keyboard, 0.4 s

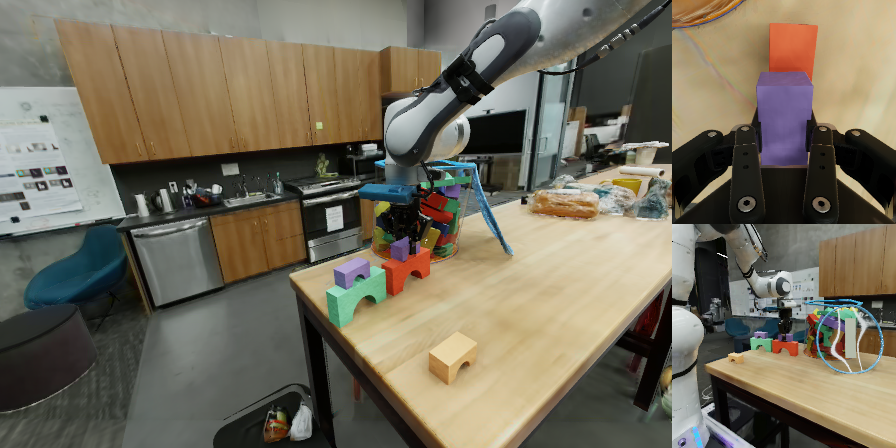R 154 269 618, 0 100 -1, 64 -1 -76, 36. Camera 364, -3 29 96, 100 9 0

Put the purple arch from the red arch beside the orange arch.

> a29 r5 s86 e3 x35
